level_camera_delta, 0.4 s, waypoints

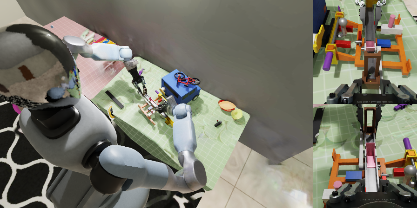R 3 1054 666, -47 69 55, 79 4 62, 24. L -84 1049 775, 40 73 -55, -78 -4 -63, 30. Camera 1122, 0 84 55, 100 0 0

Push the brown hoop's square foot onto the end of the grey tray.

R500500500500500500476 L503500496500501500470
